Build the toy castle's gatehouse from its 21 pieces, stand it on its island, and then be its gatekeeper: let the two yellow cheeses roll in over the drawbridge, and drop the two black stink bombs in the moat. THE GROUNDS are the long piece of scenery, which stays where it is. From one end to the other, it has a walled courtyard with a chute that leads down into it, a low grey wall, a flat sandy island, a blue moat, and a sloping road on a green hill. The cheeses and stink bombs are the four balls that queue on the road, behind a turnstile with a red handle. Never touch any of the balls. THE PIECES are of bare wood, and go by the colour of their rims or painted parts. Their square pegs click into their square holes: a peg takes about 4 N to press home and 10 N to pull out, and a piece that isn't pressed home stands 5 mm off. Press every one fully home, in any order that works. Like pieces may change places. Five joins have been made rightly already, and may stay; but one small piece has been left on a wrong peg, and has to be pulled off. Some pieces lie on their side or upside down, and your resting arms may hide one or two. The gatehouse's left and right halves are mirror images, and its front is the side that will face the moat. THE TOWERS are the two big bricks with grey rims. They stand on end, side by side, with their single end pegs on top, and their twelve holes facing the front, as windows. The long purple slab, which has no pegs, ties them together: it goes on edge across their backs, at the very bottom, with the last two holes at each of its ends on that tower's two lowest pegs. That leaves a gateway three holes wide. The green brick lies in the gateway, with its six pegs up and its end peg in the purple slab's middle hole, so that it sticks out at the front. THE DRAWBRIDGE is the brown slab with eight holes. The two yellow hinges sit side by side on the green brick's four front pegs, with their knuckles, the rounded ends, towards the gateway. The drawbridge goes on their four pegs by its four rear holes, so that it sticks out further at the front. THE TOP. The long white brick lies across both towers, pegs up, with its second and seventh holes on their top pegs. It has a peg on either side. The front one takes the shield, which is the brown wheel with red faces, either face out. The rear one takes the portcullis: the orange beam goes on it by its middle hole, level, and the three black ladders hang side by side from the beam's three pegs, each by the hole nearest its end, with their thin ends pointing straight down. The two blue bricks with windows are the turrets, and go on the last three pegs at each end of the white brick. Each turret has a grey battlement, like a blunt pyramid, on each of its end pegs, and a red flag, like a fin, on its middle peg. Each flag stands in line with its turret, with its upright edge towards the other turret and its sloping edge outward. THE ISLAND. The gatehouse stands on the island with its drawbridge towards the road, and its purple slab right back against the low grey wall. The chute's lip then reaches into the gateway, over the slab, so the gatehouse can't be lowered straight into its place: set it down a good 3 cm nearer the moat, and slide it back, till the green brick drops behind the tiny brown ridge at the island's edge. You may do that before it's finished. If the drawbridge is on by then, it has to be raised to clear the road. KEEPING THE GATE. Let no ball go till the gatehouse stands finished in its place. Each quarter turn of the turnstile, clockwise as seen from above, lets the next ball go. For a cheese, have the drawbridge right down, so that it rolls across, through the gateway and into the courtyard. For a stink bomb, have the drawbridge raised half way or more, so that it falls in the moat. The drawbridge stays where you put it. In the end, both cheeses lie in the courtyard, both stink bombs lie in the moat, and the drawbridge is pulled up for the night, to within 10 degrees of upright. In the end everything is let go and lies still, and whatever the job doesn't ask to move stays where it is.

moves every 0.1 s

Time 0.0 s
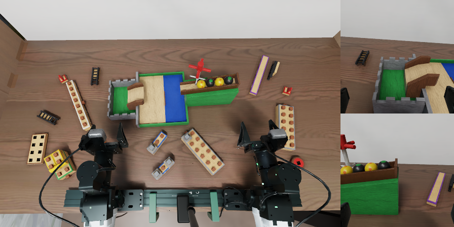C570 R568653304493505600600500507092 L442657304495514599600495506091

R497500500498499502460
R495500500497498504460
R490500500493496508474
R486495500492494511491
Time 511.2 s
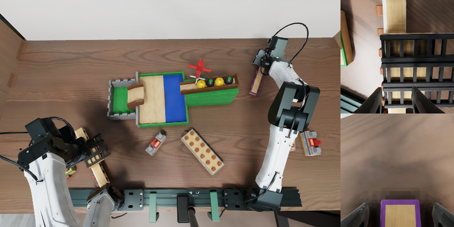C570 R615701402530572563590499457058 L417672281490599514586502552029

R497487508
R497490507
R497497502
R497501499
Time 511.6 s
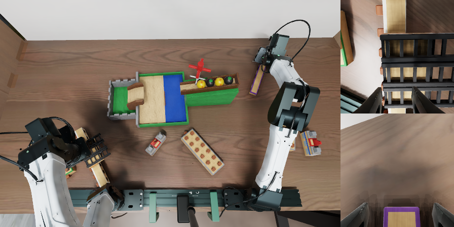C570 R615699403531571564590499457058 L417672281490599514586502552029

R497503497
R498506495
R497506494
R497503496
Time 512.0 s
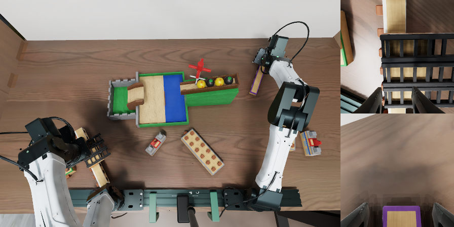C570 R615700403531570564590500457058 L417672281490599514586502552029

R498500497
R498500497
R498500497
R498500497
R498500497
R498498498
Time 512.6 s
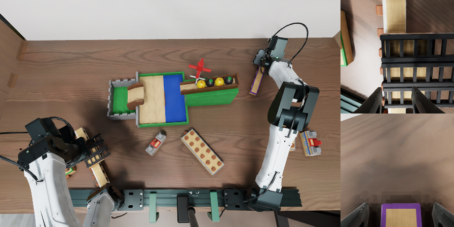C570 R615701402531571564591499457058 L417672281490599514586502552029

R498495499
R498495499
R498496499
R498495499
R498496499
R498495499
R498496499
R498496499
R498496499
R498496499
R498496499
R498496499
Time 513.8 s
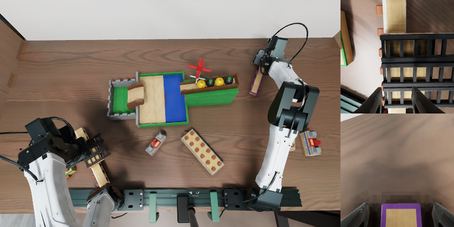C570 R615701402531570564591499458058 L417672281490599514586502552029

R498496499
R499496499
R499496500
R499496501
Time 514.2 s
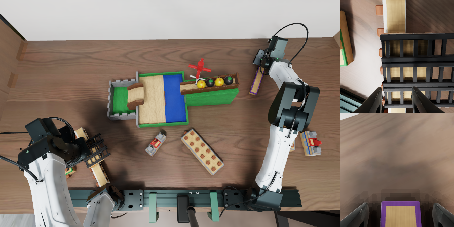C570 R615701402530571564591499458058 L417672281490599514586502552029

R500496501
R500496501
R500496501
R499496501
R499496501
R500496501
R500496501
R499496501
R500496501
R500496501
R500496501
R500496501
R500496501
R500496501
R500496501
R499496501
R500496501500500500460
R500496501500500500460
R501496502501500500482
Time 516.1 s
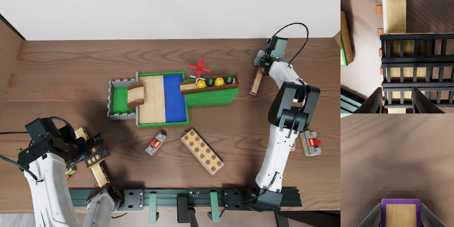C570 R614701401529572563591499459031 L417672281490599514586502552029

R501496503501500500487
R501496502501500500487
R501496502501500500487
R502487502
R502478502
R505467493501506501490
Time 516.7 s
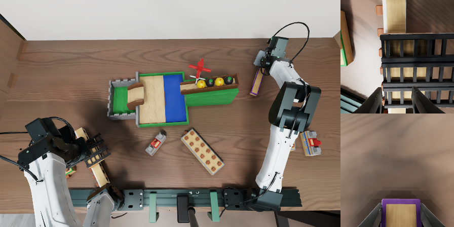C570 R614701399529574560591498459031 L417672281490599514586502552029

R510457486502512502490
R514453477503517503490
R518456471503521504490
R518468471502521503490
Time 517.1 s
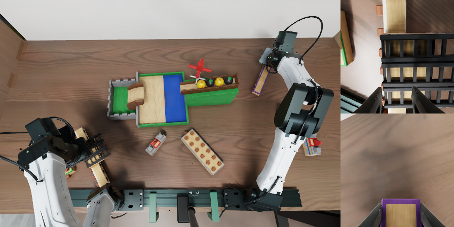C570 R615689391532577555586501449031 L417672281490599514586502552029

R517478468501522503490
R515484463500523503490
R514484464500522502490
R515480464502523501490
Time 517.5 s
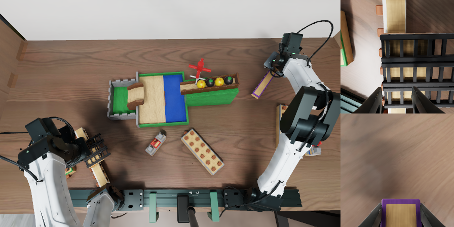C570 R618686379538581545576501435031 L417672281490599514586502552029

R515479463503524500490
R515481461502523500490
R514483460502523499490
R514485459502523498490
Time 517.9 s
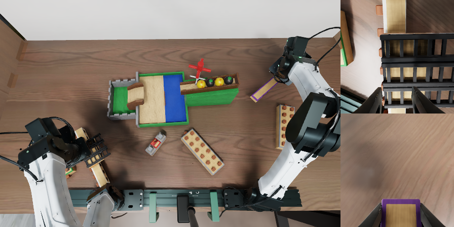C570 R620682366544582536562501422031 L417672281490599514586502552029

R513486457502524498490
R512488471503518497490
R511489471503518497490
R510490466502519496490
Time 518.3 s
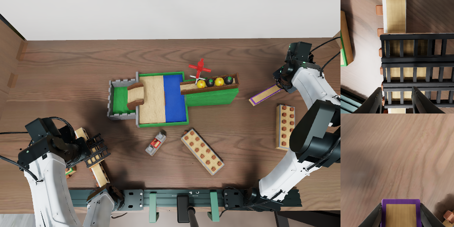C570 R621680354548583528550500413031 L417672281490599514586502552029

R510490458501521496490
R511489469503518496490
R511490469503518495490
R509492464503518495490
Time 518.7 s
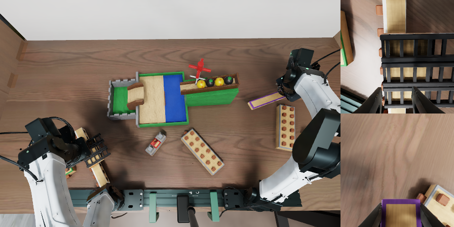C570 R621679343552583520537499407031 L417672281490599514586502552029

R508494456502520495490
R509492467502517494490
R509493467503517493490
R507495464502518493490
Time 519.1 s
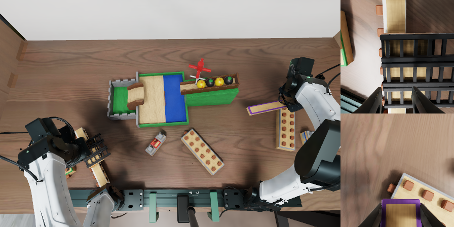C570 R621678330556582512524497403031 L417672281490599514586502552029

R507496456502519493490
R508494468503516493490
R508495467503516492490
R506497464502517492490
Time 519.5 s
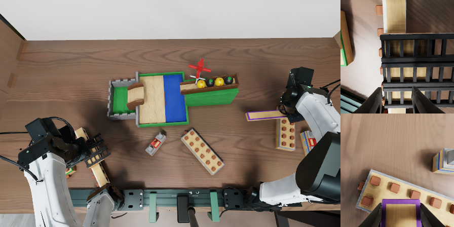C570 R621678318559581504511497401031 L417672281490599514586502552029

R506499456501518491490
R507498467502515492490
R507499467502515491490
R505501464502515490490
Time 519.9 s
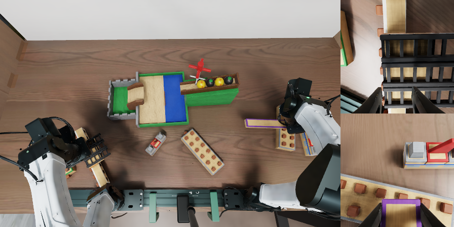C570 R621679306562578496498497400031 L417672281490599514586502552028

R504502460501516490490
R506499471502513491490
R507501477502512491490
R506503479502510491490
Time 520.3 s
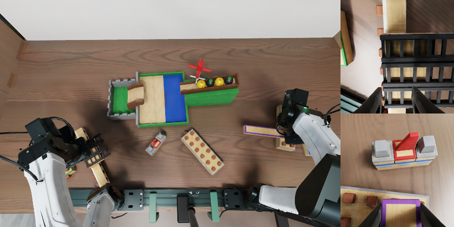C570 R620681296564576490488497401031 L417672281490599514586502552028

R505505480501509492490
R506502485502508492490
R506500489502507492490
R507499493502506493490
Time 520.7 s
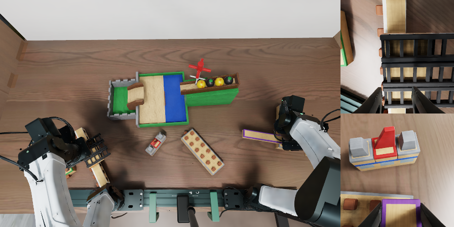C570 R619683291565575486483497401031 L417672281490599514586502552028

R507500496502505493490
R507502498502504494490
R506504498501503494490
R506505498500503495490
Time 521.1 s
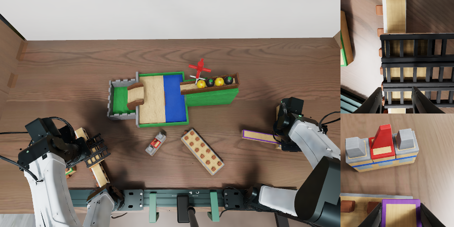C570 R619685291566574487482499402031 L417672281490599514586502552028

R506506498500503495490
R506504498499503495490
R506503497498503495490
R506502497498503495490
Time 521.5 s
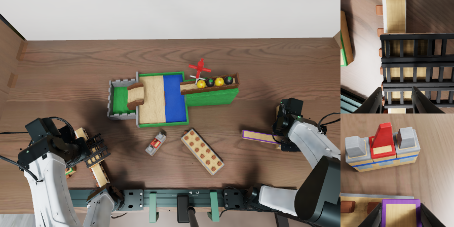C570 R620685291566574488482500402031 L417672281490599514586502552028

R506502497498503495490
R506502498499503495490
R506502498499503496490
R506502498498503496490
R505502497498503496490
R505502498498503496490
R505502498498503496490
R505502498498503496490
R505502498499503496490
R505501498499503496490
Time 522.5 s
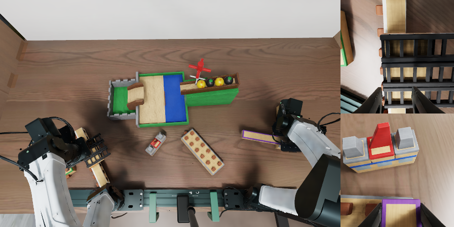C570 R620686291567573487481499402031 L417672281490599514586502552028

R505500499499502496490
R505500499499502496490
R504500499499502496490
R504500499499502497490
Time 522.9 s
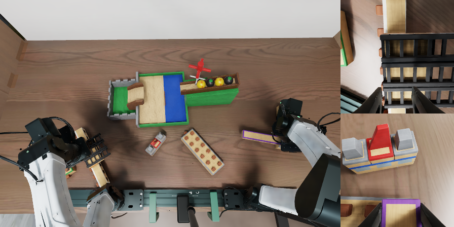C570 R620686290567573486481499402031 L417672281490599514586502552028

R504500500499502497490
R504500500499502497490
R504500500500502497490
R504500500500502497490
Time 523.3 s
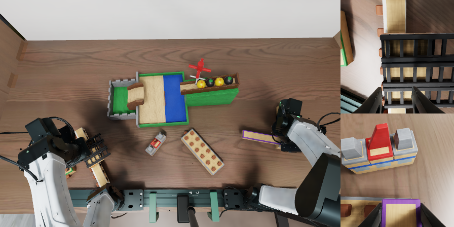C570 R620686290567573486481499402031 L417672281490599514586502552028

R504500500500502497490
R504500500500502497490
R504500500500502497490
R504500500500502497490
R503499500500501497490
R503499500
